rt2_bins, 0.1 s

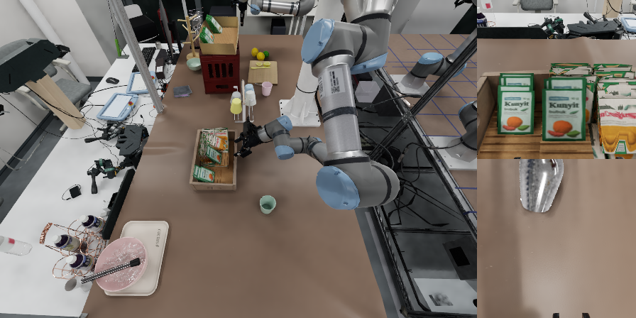R 413 -851 238, 4 -9 -100, -7 -99 8, 24. L 431 443 150, 77 0 -63, 0 -100 0, 88. Camera 382 1113 1013, 2 -57 -82, -100 -3 -1

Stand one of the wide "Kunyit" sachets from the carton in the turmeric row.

0 128 128 131 128 128 128 184 132 128 125 128 128 128 0
